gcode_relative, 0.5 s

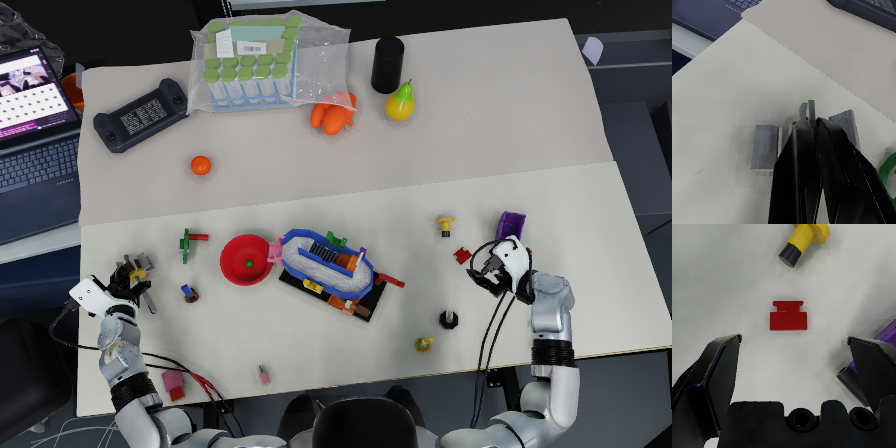R 350 -256 57, 55 45 -70, 62 -78 -1, 63. L 335 454 73, 85 30 -44, 48 -79 38, 3. Camera 64 33 1021, 36 0 -93, -1 -100 -1

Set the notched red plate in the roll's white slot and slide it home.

T1 G91 G1 X-0.1 Y0.1 Z-0.3 A0.0 B0.0 C0.0 S63.7
T2 G91 G1 X1.0 Y0.6 Z2.4 A0.5 B-0.7 C0.1 S0.0
